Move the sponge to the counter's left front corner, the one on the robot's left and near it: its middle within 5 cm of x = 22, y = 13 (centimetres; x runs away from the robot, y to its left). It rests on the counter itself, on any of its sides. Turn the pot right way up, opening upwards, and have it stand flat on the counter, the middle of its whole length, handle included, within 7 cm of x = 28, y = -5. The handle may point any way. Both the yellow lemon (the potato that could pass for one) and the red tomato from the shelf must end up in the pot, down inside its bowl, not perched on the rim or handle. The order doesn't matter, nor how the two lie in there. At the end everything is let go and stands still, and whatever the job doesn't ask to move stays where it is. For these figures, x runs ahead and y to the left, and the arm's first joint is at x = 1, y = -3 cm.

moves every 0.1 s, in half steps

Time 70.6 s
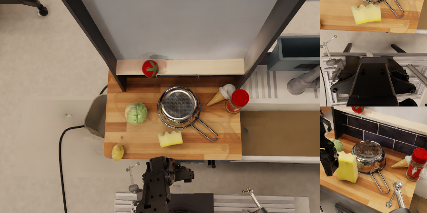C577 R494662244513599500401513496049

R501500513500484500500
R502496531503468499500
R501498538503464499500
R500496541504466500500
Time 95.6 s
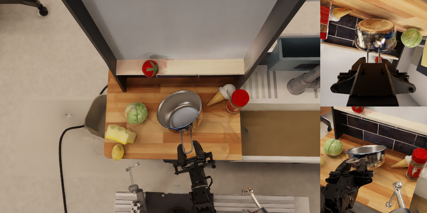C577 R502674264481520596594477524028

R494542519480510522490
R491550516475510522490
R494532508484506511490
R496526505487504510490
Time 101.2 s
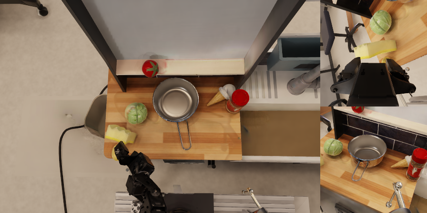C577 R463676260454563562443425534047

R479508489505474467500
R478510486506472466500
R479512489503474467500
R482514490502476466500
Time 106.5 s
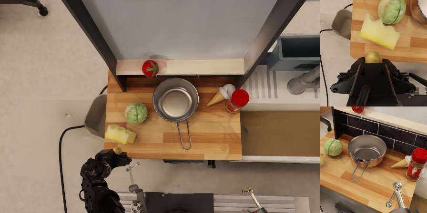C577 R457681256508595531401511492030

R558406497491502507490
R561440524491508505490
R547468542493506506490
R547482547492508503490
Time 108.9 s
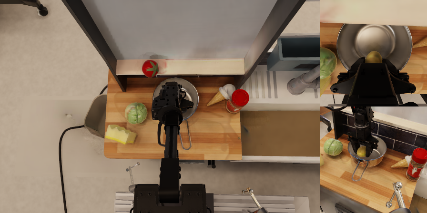C577 R494690288501600499400501500030

R497516501
R497512501498502504504
R498512504
R497514503501502503490
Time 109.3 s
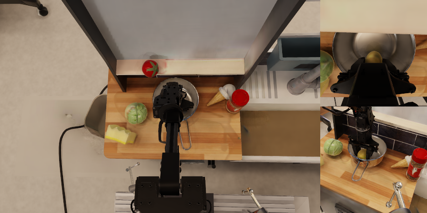C577 R495693288501600498400501500030

R497514501
R498514499
R496510498
R496504498498502504514
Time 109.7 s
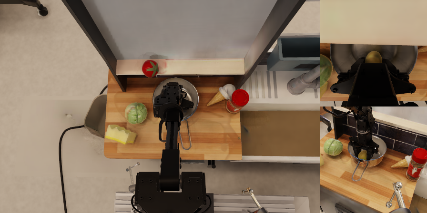C577 R495695289501600499400501500031

R496502498498502504512
R496502498499502502507
R495502496
R496500498
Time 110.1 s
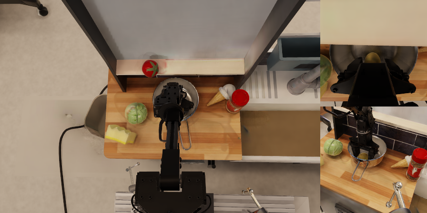C577 R495695289501600499400501501040

R496500498
hold
hold
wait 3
R498476499506500501500
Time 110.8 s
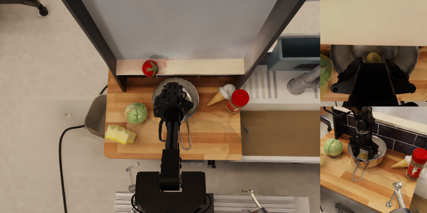C577 R494695289500600499400500501040

R499450502513500501500
R494420504518498499500
R488404502518498499500
R485408504520500498500
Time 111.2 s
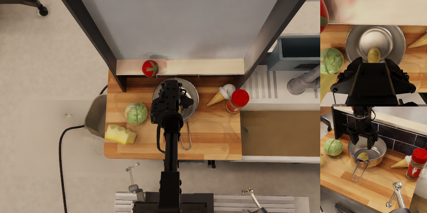C577 R493680290500599511400499501040

R483416510522498499500
R479424513522498499500
R480432515520500498500
R480442517521498496509
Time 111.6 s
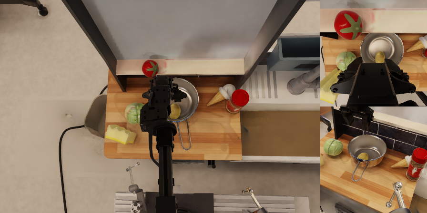C577 R489666292498597525400498502042

R481448518523498497509
R484456517521498496505
R485458520523500497500
R483466523523500497500
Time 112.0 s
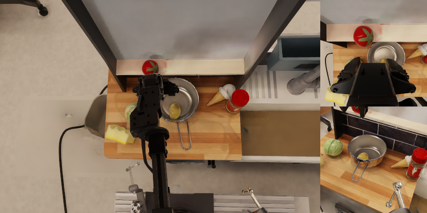C577 R485659296499593537400498502048

R483472523524498495500
R486480522523498497500
R489486519521498496500
R494494513513498495500
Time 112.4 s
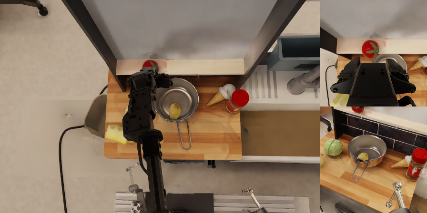C577 R482655301499586551400498501048

R493494510512498497500
R495498511514500497500
R494502508512498497500
R496504509514498497500
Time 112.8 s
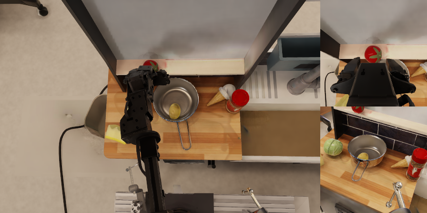C577 R480655303499581559400498502048

R498506510514498497500
R499506506509498495500
hold
hold
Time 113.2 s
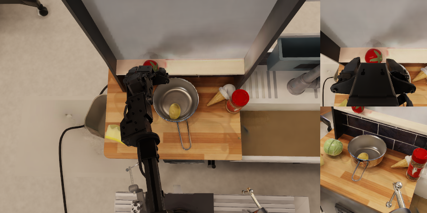C577 R480655304500578563400499501048

hold
hold
hold
hold
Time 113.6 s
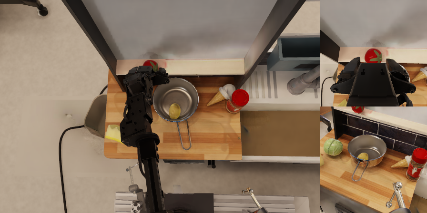C577 R480655304500578563400500501048

hold
hold
R502512510
R501524518
R501524518
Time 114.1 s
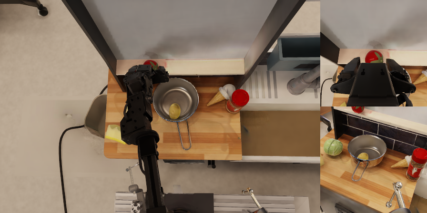C577 R480657306500577564400500500048

R502516512
R502510512
R503510512
R503514512
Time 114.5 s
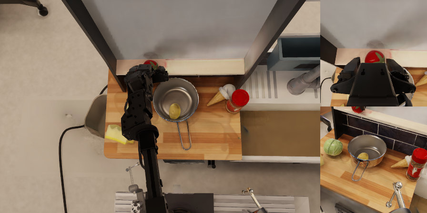C577 R480661307500578563400500500048

R503510512
R503510512
R503508514
R503506512
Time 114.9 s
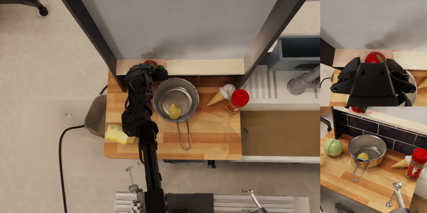C577 R479664309500578562400500499048

R505500509500502500485
R504496506502502501485
R502496505502502501491
R505498504500502500494
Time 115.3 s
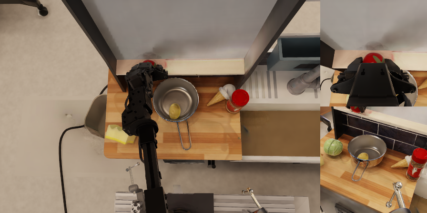C577 R479664309500578563400500500039

R505498504500502500494
R503498503500502500495
R502500501500500500505
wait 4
R505492478496500500500
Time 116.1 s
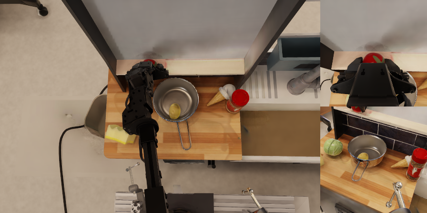C577 R480663310500578563400500500039

R509484454493500501500
R517506444491502501500
R523532442490502502500
R523540451491500501500
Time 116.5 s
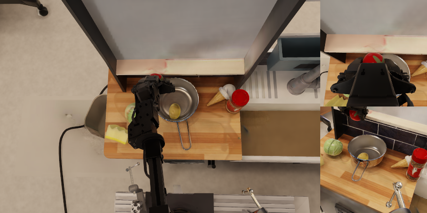C577 R484666300502582557400502501039

R523548471492500503500
R525558487490500502500
R521544492493502501500
R514544497490502502500
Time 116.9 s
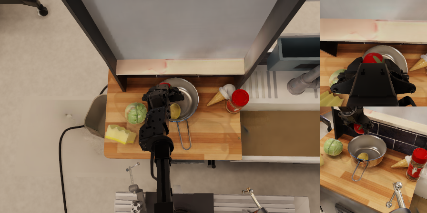C577 R488674297501584554400501500039

R516552503490502502500
R520556504488502502500
R517548505488502503500
R512542507488502503500
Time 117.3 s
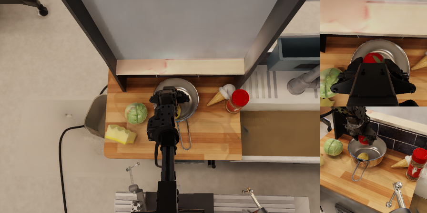C577 R492685298501589546400501500039

R511536509488502502500
R506520507493502501500
R503516503493500501500
R503520503492500503500
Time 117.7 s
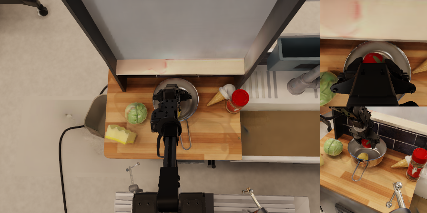C577 R493689300500591543400501500039

R504516502493502501500
R504514500493502501500
R501514503493500501500
R502516501491502501500
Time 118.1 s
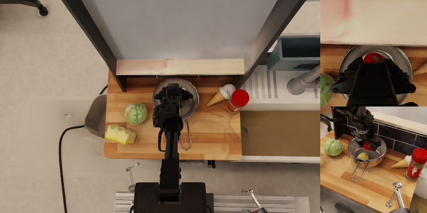C577 R494692300500592538400500500039

R501518498490502502500
R501516498491500501500
R501512498493500501500
R499506497496500500514
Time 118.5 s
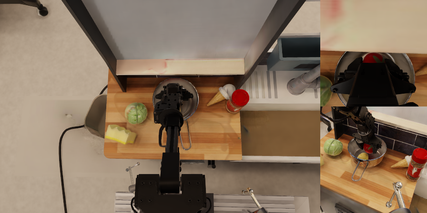C577 R495695300500594534400500500041

R497502497497502501511
R498502499499502502507
hold
hold
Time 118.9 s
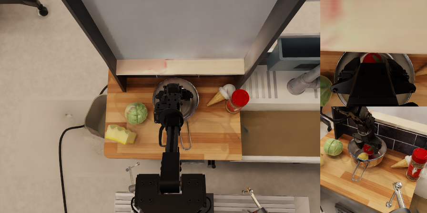C577 R495695300500594534400500500048

hold
hold
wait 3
R498478488
R500454480
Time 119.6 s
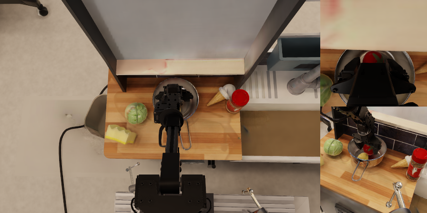C577 R494693299500595532400500500048

R498432458
R499426436
R501440431
R502456435
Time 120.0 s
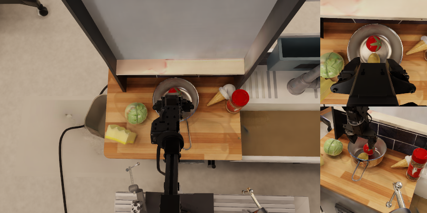C577 R494680288500594533400500500048

R500464435
R500466435
R500466435
R502468435
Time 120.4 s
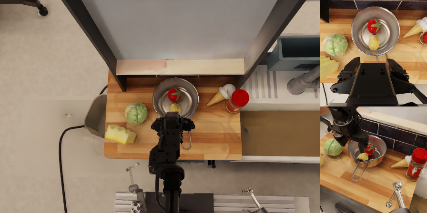C577 R494673275500594533400500500048

R502470440
R502472451
R502478460
R502484466
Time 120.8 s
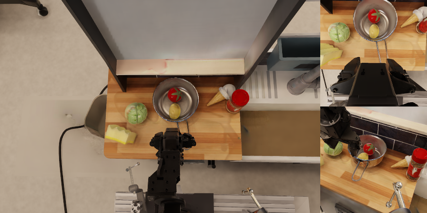C577 R494667266500594533400499500048

R503486473
R501494483
R502486481
R502472470
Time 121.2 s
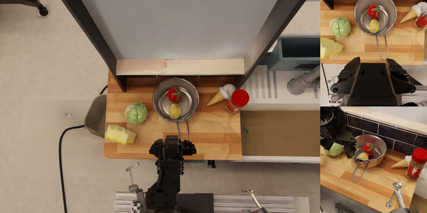C577 R493665261500595532400499500048

R503478482
R504492495
hold
hold
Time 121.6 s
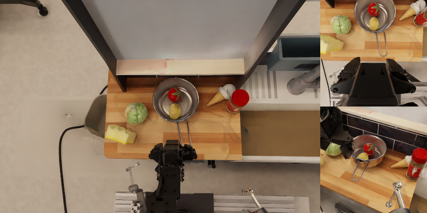C577 R494663260500595532400499501048

hold
hold
hold
hold
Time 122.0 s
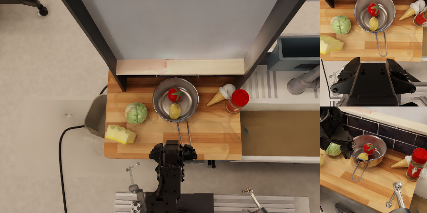C577 R494663260500595532400499501048

hold
hold
hold
hold
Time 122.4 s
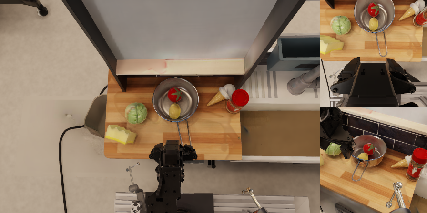C577 R494663260500595533400499501048

hold
hold
hold
hold
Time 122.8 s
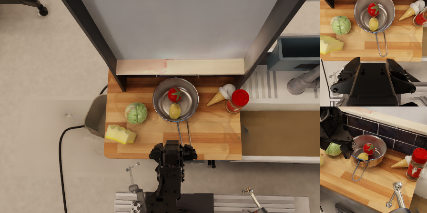C577 R494663260500595533400499501048

done
